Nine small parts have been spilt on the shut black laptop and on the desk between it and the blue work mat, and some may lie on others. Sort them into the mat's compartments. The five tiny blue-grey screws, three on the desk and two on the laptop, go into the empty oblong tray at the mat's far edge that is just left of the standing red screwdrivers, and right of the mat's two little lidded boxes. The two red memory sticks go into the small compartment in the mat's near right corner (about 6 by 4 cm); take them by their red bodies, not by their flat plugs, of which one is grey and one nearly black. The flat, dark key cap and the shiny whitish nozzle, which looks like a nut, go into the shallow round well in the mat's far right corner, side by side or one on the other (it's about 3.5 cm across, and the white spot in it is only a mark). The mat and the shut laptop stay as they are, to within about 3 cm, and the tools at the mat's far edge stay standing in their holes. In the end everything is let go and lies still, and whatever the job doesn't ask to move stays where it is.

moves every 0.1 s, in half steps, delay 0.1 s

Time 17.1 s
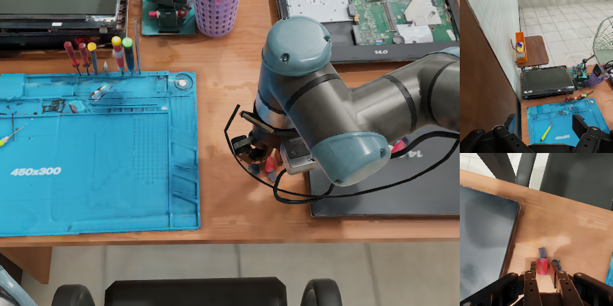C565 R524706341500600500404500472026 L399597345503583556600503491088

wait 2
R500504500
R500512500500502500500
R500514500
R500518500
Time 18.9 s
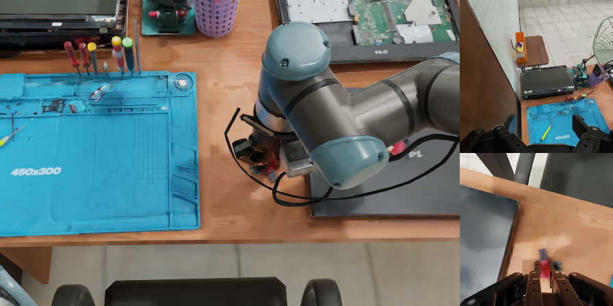C565 R524708341500600500404500473015 L399597345503583556600503491088

R499488502500500500485
R500480500
R500470500
R500462500
R500470500
R498478499
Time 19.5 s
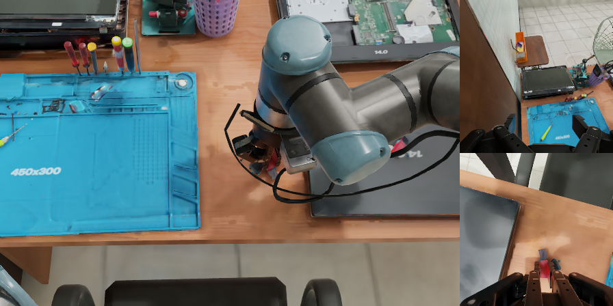C565 R524705341500600500404500473015 L399597345503583556600503491088

R500488500
R500494500
hold
hold
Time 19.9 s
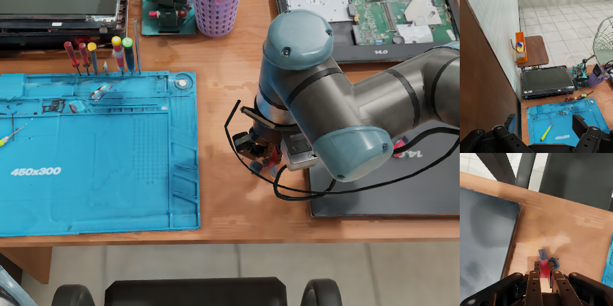C565 R524703341500600500404500473015 L399597345503583556600503491088

R489492494
R479486489
R443480471500508500490
R410478456500516500490
R373482436500530500490
R345488422500540500490
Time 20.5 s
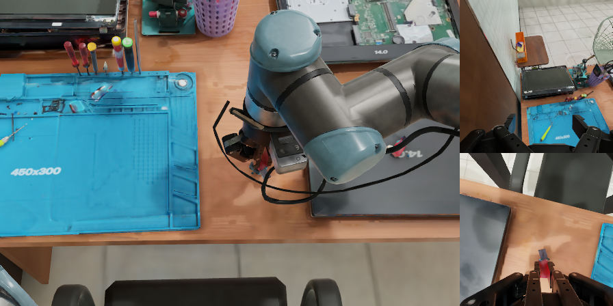C565 R518701339500600500403500476015 L399597345503583556600503491088

R338500416500538500490
R338508416500532500490
R362524426501522498490
R385536438499512497490
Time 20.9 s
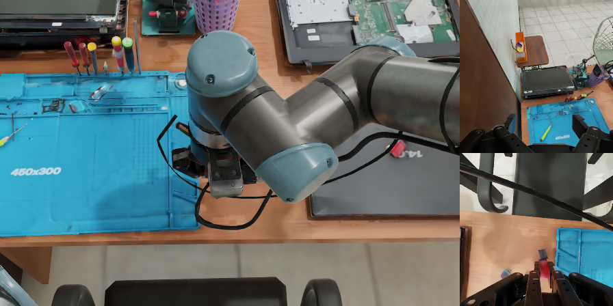C565 R499700330499600500400499491015 L399597345503583556600503491088

R419540456499506497490
R448542471
R470532484
R484522492
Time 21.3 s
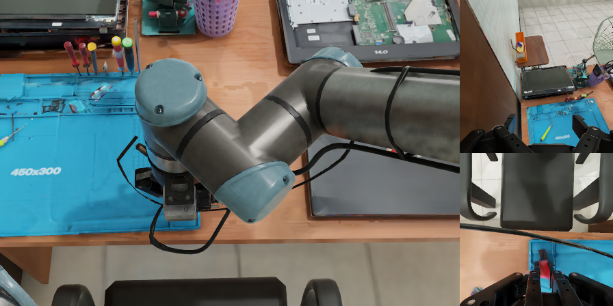C565 R488704324500600500400500495015 L399597345503583556600503491088

R493514496
R496508498
R498506499
R498504499
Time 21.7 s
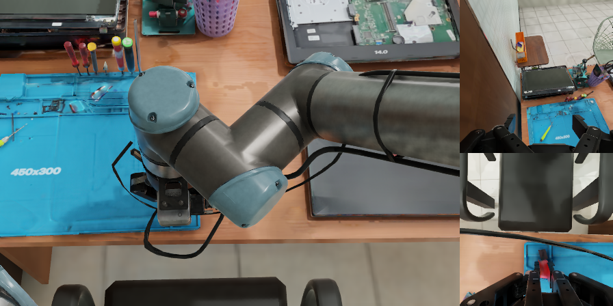C565 R487706323501600500400501495015 L399597345503583556600503491088

hold
hold
hold
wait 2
R500498500500500500514
